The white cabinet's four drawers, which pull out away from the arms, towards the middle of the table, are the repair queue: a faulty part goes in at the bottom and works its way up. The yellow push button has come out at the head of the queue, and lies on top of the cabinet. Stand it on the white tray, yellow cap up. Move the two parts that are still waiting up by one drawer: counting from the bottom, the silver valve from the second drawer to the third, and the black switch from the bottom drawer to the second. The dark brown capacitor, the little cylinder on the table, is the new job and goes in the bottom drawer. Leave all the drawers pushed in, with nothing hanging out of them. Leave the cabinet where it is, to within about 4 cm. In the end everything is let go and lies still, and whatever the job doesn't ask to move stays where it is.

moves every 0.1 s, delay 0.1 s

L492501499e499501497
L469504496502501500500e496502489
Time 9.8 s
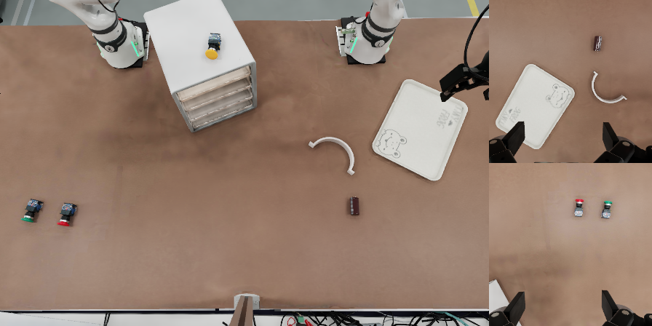C570 R352637339498600498400498504088e363591456 L618643338503600502400503498089e625592453

L433509495503503501500e491505478
L391514496506505501500e484509464
L352519503508506502500e475515451
L384514503507505502500e479514457
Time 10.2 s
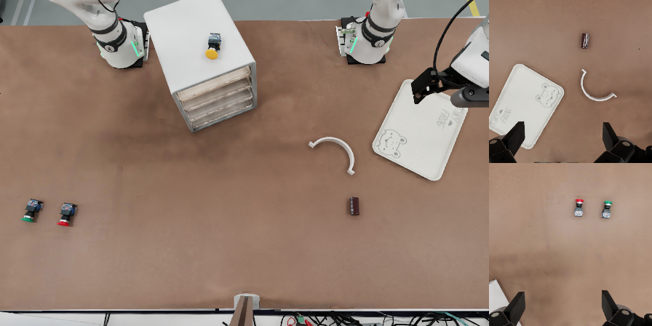C570 R352637339498600498400498504088e363591456 L599647338503600504400503502089e622593450

L369516516510505503500e471519452
L354518535512505503500e461525450
L387511530510503503500e468521460
L366514552512505502500e457528460
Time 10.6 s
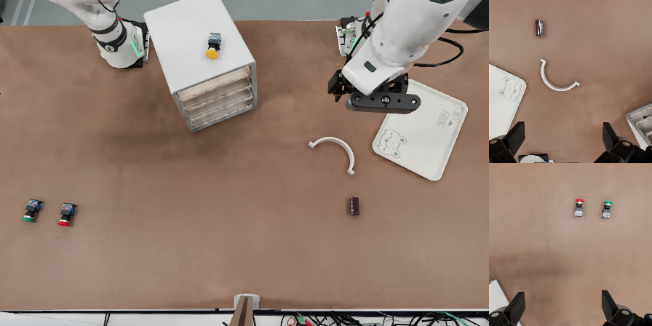C570 R352637339498600498400498504088e363591456 L557654345502599513400501509089e614597439

L357516576515506502500e448534462
L392510562512504502500e458528471
L385512582514504501500e449535474
L389511599516504499500e444540479
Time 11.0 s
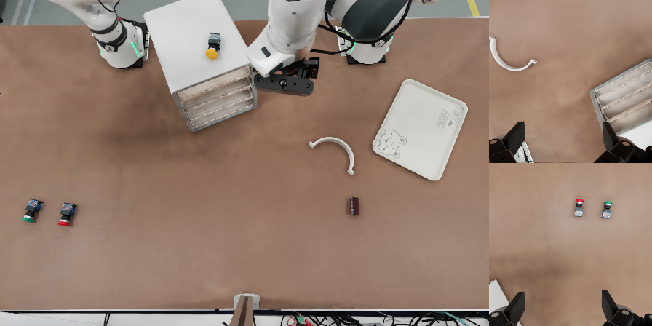C570 R352637339498600498400498504088e363591456 L518660366503597524401499516089e601604431

L419505576513502500500e456533484
L420505589515502499500e451537489
L429505592516502497500e450539494
L436503597516502496500e450540498
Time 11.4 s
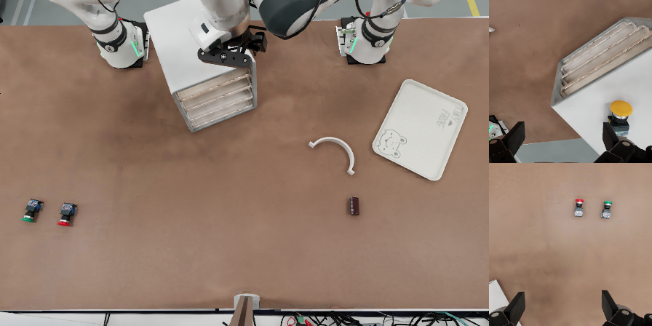C570 R352637339498600498400498504088e363591456 L491664394506593535402499520089e587613428

L446501588514502496500e454538501
L462499563511500497500e466530501
L480496531508499499500e480521498
L493493507505498500500
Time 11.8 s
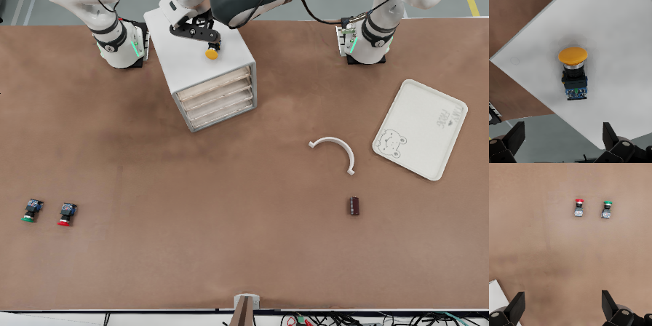C570 R352637339498600498400498504088e363591456 L476667421512588546403501523089e576621429

L500491497503498501500
L501490497503498500500
L501491500
L501492503
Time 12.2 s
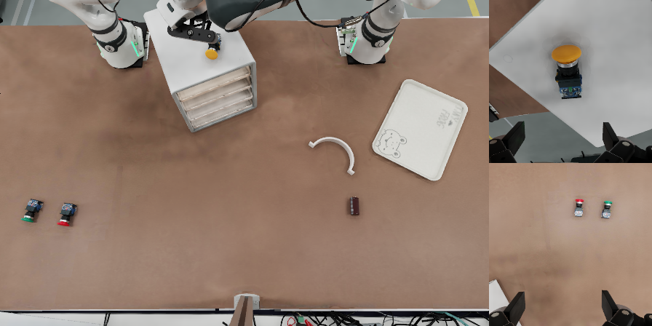C570 R352637339498600498400498504088e363591456 L475667420511588547402501522089e574623429

L499495503
L499497503
L499499502
hold
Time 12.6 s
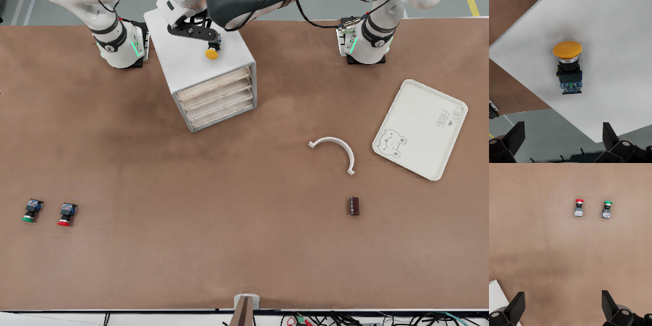C570 R352637339498600498400498504088e363591456 L475665421511587548402500522089e574624428

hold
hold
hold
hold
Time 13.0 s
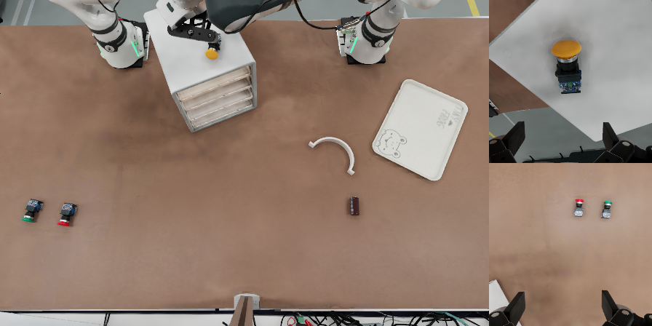C570 R352637339498600498400498504088e363591456 L475665421511586550402500521089e574624428

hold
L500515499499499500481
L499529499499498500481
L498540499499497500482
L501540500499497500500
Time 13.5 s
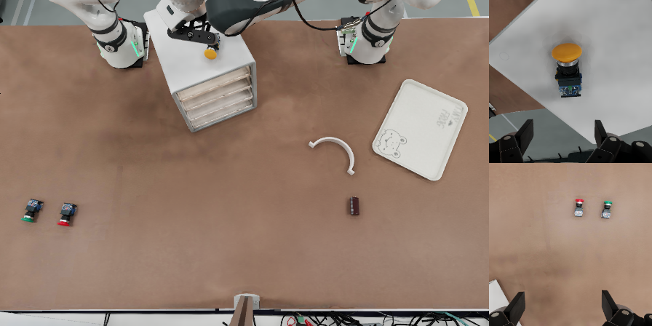C570 R352637339498600498400498504088e363591456 L473668421510586550402500520072e574624428

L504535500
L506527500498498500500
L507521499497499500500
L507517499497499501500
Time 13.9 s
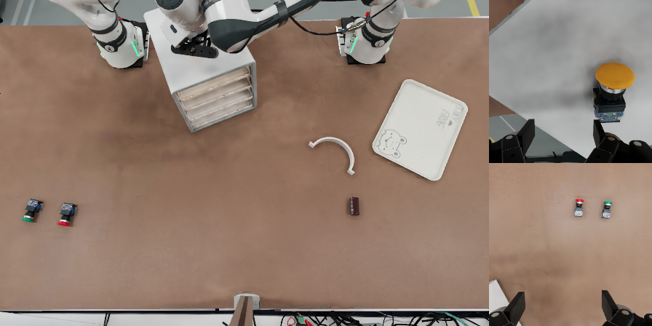C570 R352637339498600498400498504088e363591456 L472679421509585552401500516070e576624426

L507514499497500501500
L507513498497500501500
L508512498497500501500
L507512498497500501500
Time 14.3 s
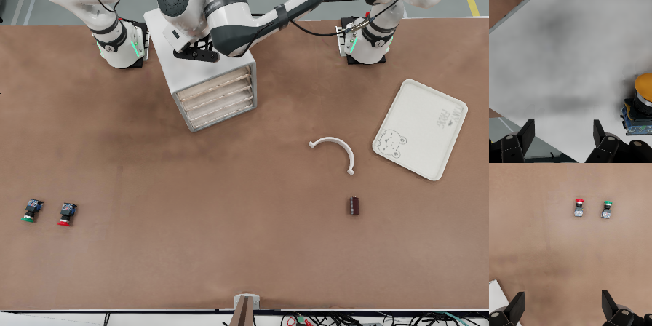C570 R352637339498600498400498504088e363591456 L472683421508585552401500515070e577623425

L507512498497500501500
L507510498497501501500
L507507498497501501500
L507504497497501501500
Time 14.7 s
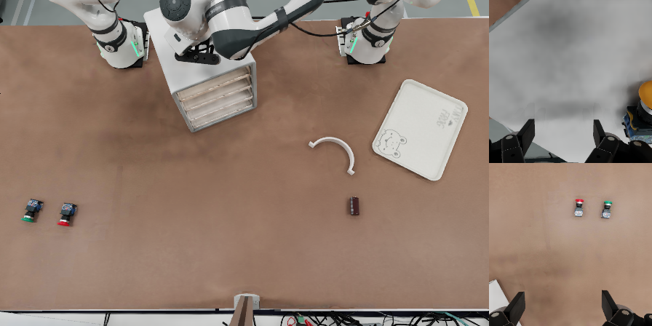C570 R352637339498600498400498504088e363591456 L471686421508585552401500514070e577623425

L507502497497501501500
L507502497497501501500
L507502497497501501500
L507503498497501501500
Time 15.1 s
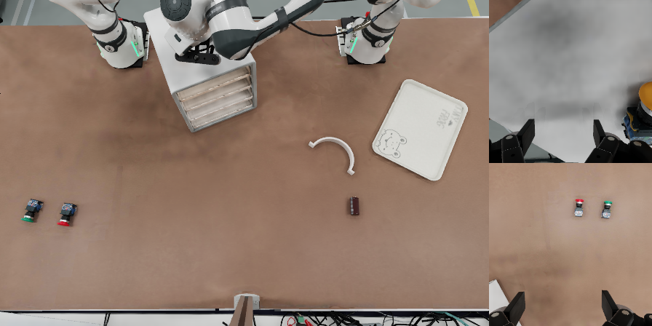C570 R352637339498600498400498504088e363591456 L471686421507585552401500514070e578622425

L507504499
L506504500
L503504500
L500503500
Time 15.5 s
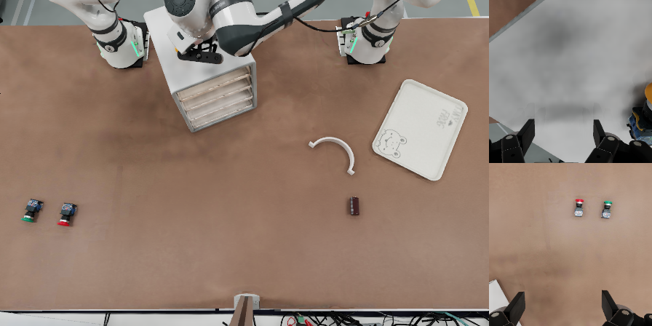C570 R352637339498600498400498504088e363591456 L473686420507587549401500514070e580620426

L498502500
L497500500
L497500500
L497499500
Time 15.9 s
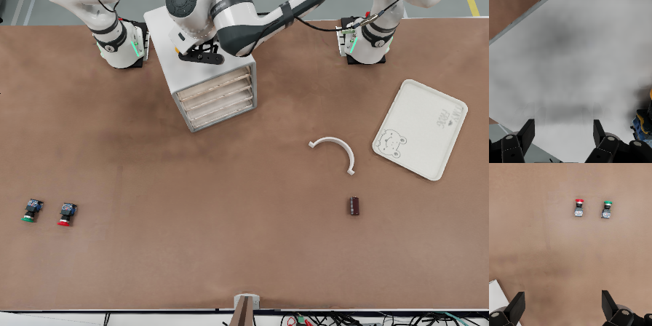C570 R352637339498600498400498504088e363591456 L474686420507587549401500514070e580619426

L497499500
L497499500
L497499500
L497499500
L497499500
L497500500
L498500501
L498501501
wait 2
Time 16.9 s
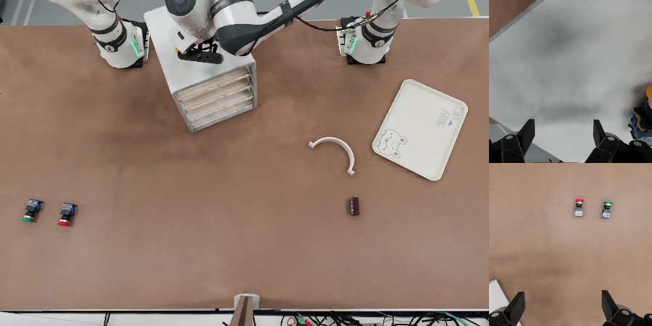C570 R352637339498600498400498504088e363591456 L473686420507587549401499515070e580619426

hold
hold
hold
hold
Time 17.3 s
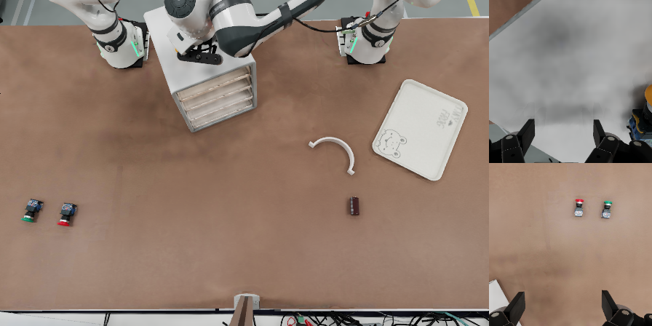C570 R352637339498600498400498504088e363591456 L473687420507587550401499514070e580620426

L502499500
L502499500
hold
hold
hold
